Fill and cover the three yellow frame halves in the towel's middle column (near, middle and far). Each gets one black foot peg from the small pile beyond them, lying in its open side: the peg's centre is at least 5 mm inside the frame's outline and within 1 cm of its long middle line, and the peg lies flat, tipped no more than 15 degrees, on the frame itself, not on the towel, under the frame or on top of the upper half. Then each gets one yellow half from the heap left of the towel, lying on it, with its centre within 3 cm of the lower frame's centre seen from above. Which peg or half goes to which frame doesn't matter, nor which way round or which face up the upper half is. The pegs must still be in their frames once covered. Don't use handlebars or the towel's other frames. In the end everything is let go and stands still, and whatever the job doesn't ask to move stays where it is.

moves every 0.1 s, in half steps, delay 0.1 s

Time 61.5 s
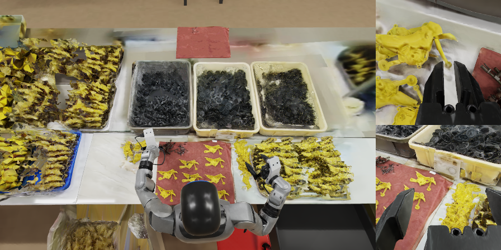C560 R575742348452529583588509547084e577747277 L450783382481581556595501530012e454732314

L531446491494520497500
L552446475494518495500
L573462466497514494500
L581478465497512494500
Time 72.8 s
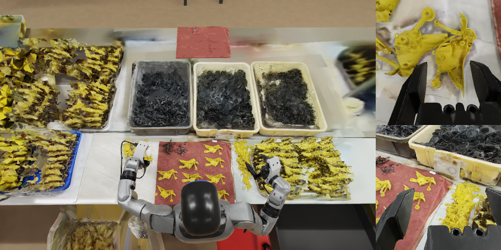C560 R575742348452529583588509547084e577747277 L442784358509592538597500476050e440728301

L503522494
L503524494
L503520494
L504516496
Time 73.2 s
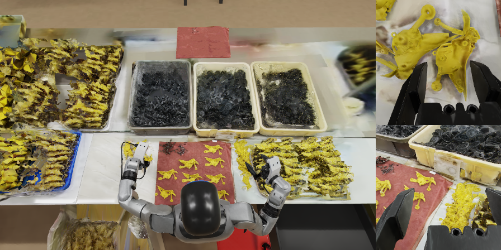C560 R575742348452529583588509547084e577747277 L442786358509592538597500476050e440729301

L504514496
L505512494498502500494
L503510492498502500494
L505510492496502500488
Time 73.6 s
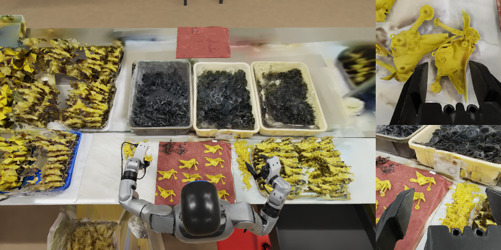C560 R575742348452529583588509547084e577747277 L442787358510592539597500476047e441729301

L503510492496502500488
L503510490496502500488
L503510492496502500488
L503510492496500500488
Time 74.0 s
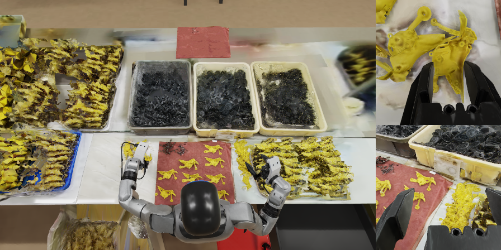C560 R575742348452529583588509547084e577747277 L442787358510591539597500475032e441729301

L505510490496500500488
L505510492496500500488
L507510493496502498488
L507510491496500498488
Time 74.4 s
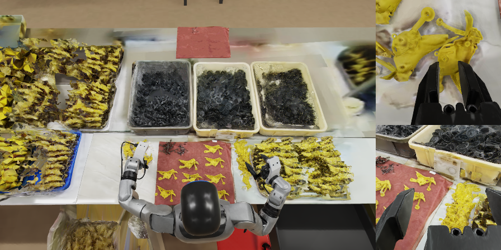C560 R575742348452529583588509547084e577747277 L441786359509591540597502475021e441729301

L507510491496500498489
L507510493496500498492
L503510492496500498494
L501510492496500500495
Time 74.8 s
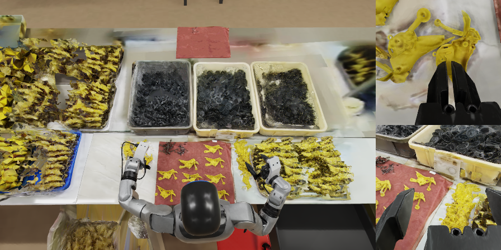C560 R575742348452529583588509547084e577747277 L442786359510591540597500474004e441729301

L501508492
L501508492
L501508492
L499508492
L499508492496498500504
L499510492
L497510492
L499508492
L501508492
L501508492
L499508492
L499508492
L499508492
L497508492
L497508492
L499508492
L499508492
L499496492
L497482492
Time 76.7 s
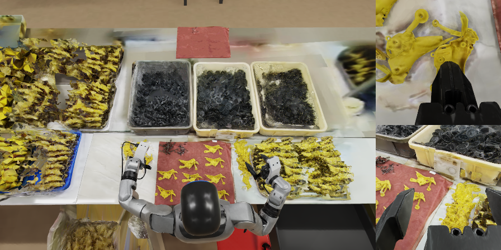C560 R575742348452529583588509547084e577747277 L443786359511591539596500474000e441729301

L499480492496498500540
L500478500500500500540
L503478512506500499537
L499478516508500499517
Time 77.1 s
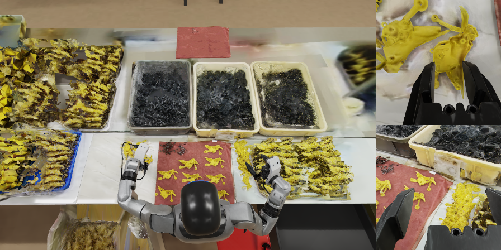C560 R575742348452529583588509547084e577747277 L442786355510594534597499475032e440728300

L499480516508500499506
L501480516508500499500
L501480516508500499500
L501480516508500499500
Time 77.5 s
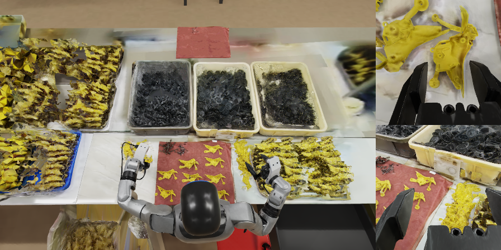C560 R575742348452529583588509547084e577747277 L442786355510593534597499475049e440728300

L499486514506500499500
L499490510
L498496504
hold
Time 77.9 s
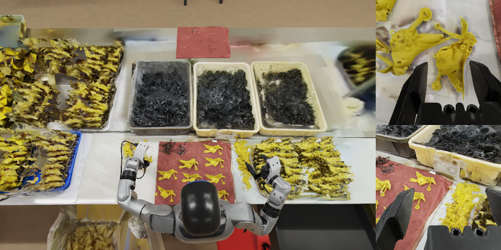C560 R575742348452529583588509547084e577747277 L442784357510592537597500475049e440727300

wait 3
L501506494
L503512488500502502500
L505510490
L508508497
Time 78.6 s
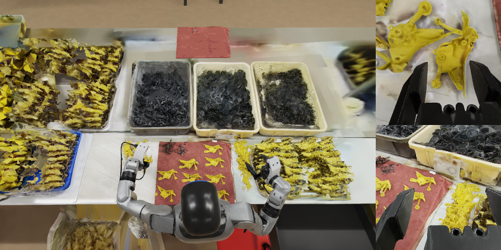C560 R575742348452529583588509547084e577747277 L442785356510593537597500475049e439728299

L506510501
L504514500
L504516500
L500518498
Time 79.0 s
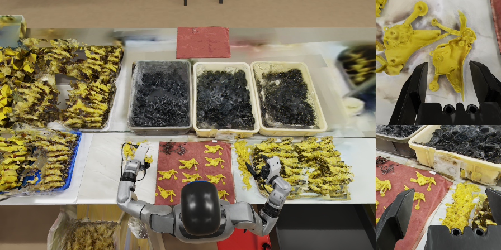C560 R575742348452529583588509547084e577747277 L443786356510592538597500474049e439728299

L500516496
L500512496
L500508496
L500508496
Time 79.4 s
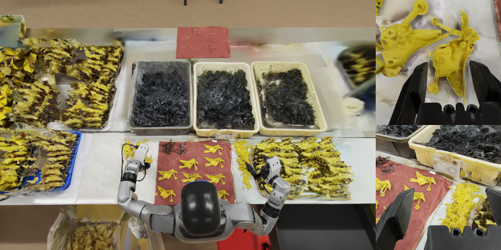C560 R575742348452529583588509547084e577747277 L443787356510592538597499475049e440729299

L500508496
L502506496
L500504498
L502504498
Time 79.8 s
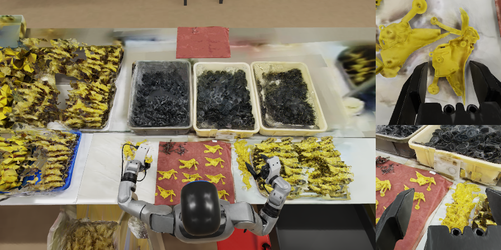C560 R575742348452529583588509547084e577747277 L443788356510592538597500474049e440729299

hold
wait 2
L502500500500500498495
L502500500500500498495
L500500500500500500491
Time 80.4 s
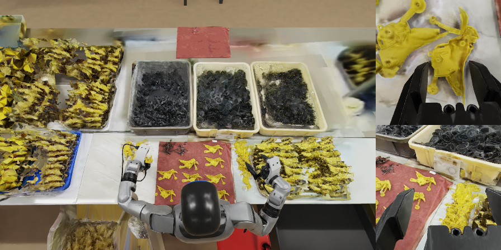C560 R575742348452529583588509547084e577747277 L443788356511592537597499474046e440729299

L498500500500500500491
L498500498500500500491
L498500498498500500491
L498500500500500500495
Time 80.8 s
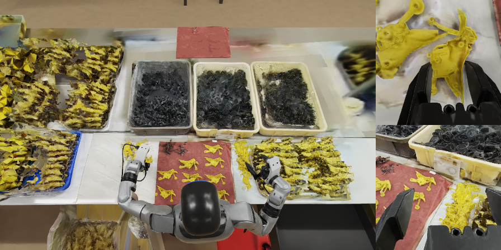C560 R575742348452529583588509547084e577747277 L443788356511592537596499474038e440730299

L496502498500498502495
L496500500500498502495
L498500498500500500506
hold
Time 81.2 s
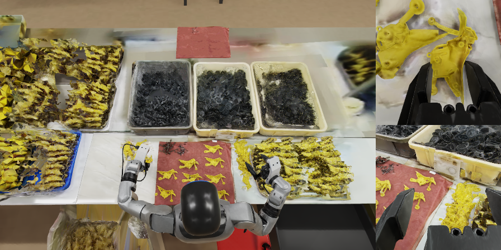C560 R575742348452529583588509547084e577747277 L443788356511592538596499474038e440729299

hold
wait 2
L500480500
L500460500
L522430498
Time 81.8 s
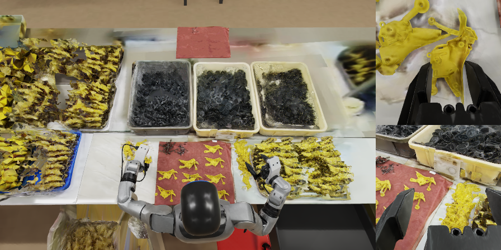C560 R575742348452529583588509547084e577747277 L442787354510593536597500474038e439729299

L546406500
L571428492502518496500
L585458488502534496500
L563480494504528496500
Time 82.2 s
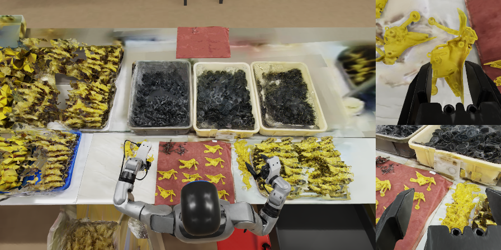C560 R575742348452529583588509547084e577747277 L449776352511593535595500469038e437724297

L561490491504532498500
L570498486502536498500
L557500491502530498500
L561498493504532498500
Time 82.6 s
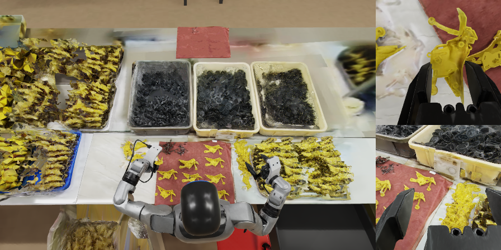C560 R575742348452529583588509547084e577747277 L459776349518593531588499452038e437724298

L571500490506538499500
L561498493504532498500
L561498491504532498500
L569498488504536498500
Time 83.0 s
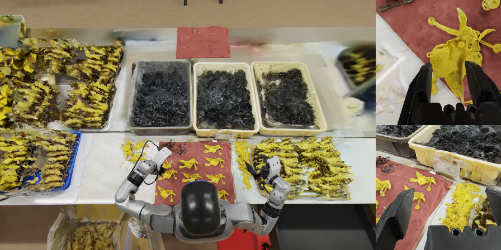C560 R575742348452529583588509547084e577747277 L469777346524593528578499437038e438725299

L559498489504530496500
L561500489504532496500
L569500488504536498500
L559498491504532498500
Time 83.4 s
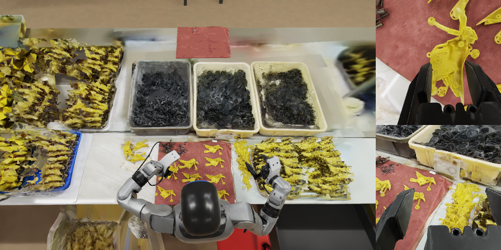C560 R575742348452529583588509547084e577747277 L477778344529593524567498426038e440726301

L551500491502528498500
L547500490502526498500
L553498493504528498500
L543498494504524498500
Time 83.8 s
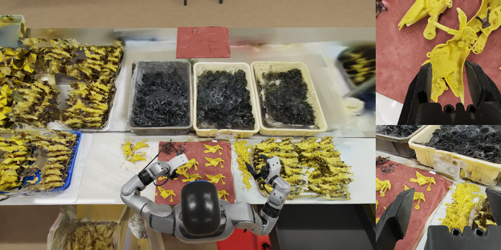C560 R575742348452529583588509547084e577747277 L487779341533593518551498414038e443727305

L537498495502522498500
L530496497502520498500
L528494499502518498500
L524496500504516498500
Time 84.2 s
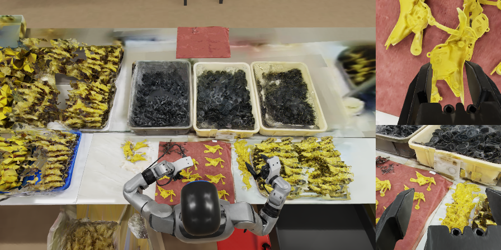C560 R575742348452529583588509547084e577747277 L492779339535593514541498409038e445727308

L526496500504516496500
L526496500504516496500
L524494500502514496500
L518494502502510498500
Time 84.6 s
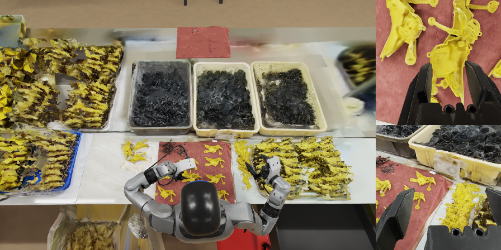C560 R575742348452529583588509547084e577747277 L494780339536593512534498406038e446727309

L512494505502506498500
L509492507
L509492507
L509492507
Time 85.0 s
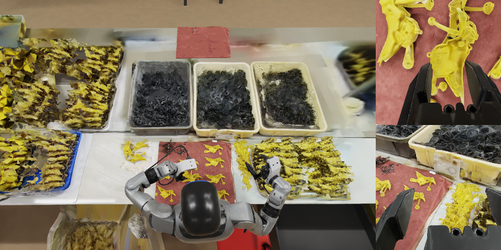C560 R575742348452529583588509547084e577747277 L495780338536593510531498405038e447727310

L509492507
L506494505
L504496502
hold
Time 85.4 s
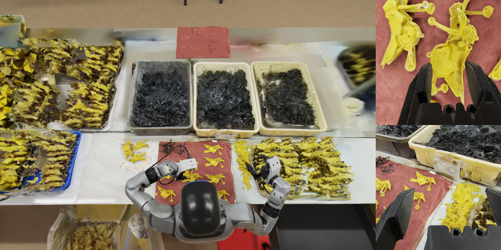C560 R575742348452529583588509547084e577747277 L496779339537592510530498405038e447727310

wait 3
L518502496
L533504491
L535506489
L519506490
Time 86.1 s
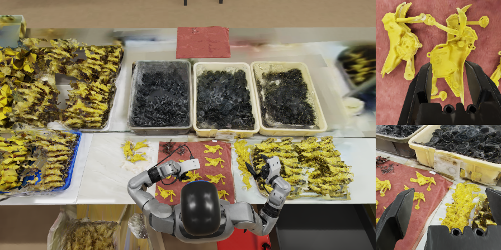C560 R575742348452529583588509547084e577747277 L500779338538592511529500404038e449729312

L511512491
L509516493
L511518493
L507518495
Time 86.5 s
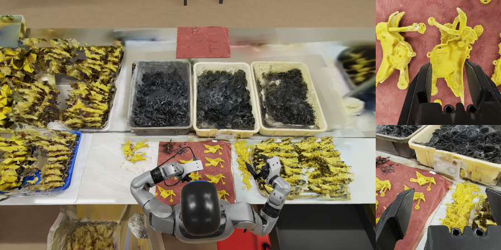C560 R575742348452529583588509547084e577747277 L503781337538592511529499404038e451731312

L503516494
L500516496
L498518498
L498518496
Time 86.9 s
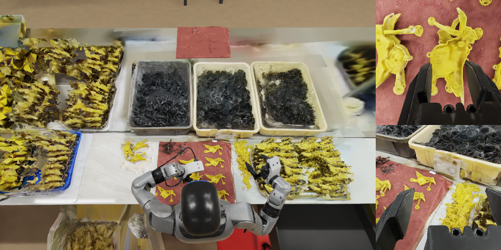C560 R575742348452529583588509547084e577747277 L504782337538592511530499404038e452732312

L498516496
L498512496500500502514
L498508496500500502514
L498506496500500500509
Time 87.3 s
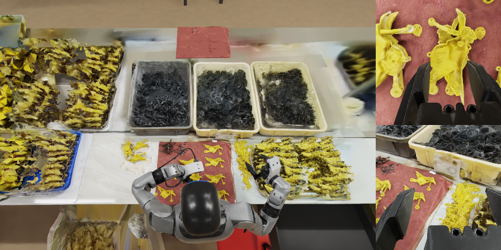C560 R575742348452529583588509547084e577747277 L504784337538592511530499404047e452733312

L498506496
L498506496
L498504496
hold
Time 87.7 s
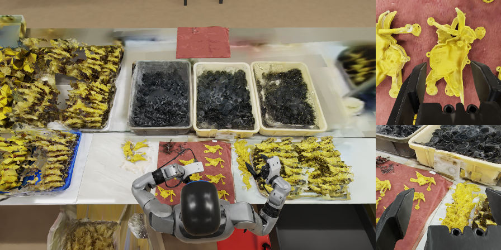C560 R575742348452529583588509547084e577747277 L504785337538592511530499404052e452733312

hold
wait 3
L500482500
L500466500
L493440505498498500532
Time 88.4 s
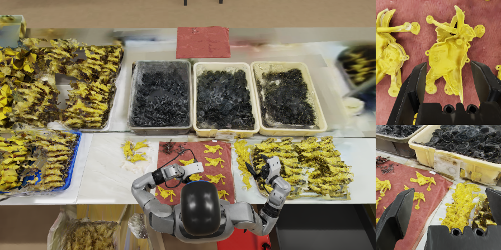C560 R575742348452529583588509547084e577747277 L504784336537592511529500404052e452732312

L487426509498498500532
L471422513498500500518
L460426517
L475452512
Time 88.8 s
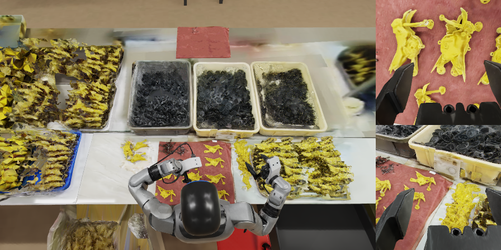C560 R575742348452529583588509547084e577747277 L499772339536593512531501405083e450725313

L496478502
L504496496
hold
hold
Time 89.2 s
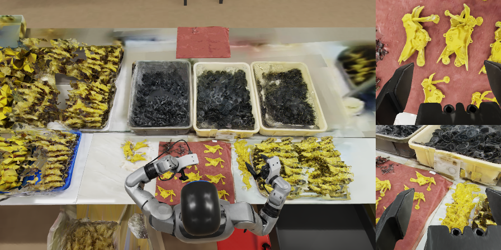C560 R575742348452529583588509547084e577747277 L497768340537592511530500405083e447721313

hold
hold
hold
hold
hold
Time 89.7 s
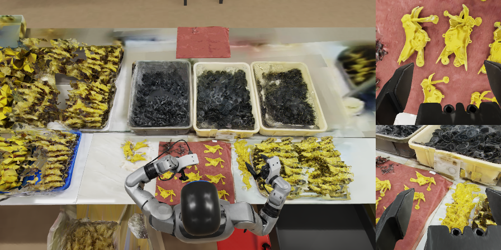C560 R575742348452529583588509547084e577747277 L497768340537592511530499405083e447721313

hold
hold
hold
hold
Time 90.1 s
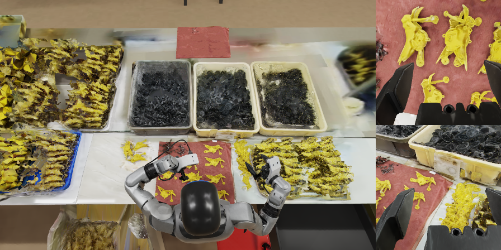C560 R575742348452529583588509547084e577747277 L497768340537592511530499404083e447721313

hold
hold
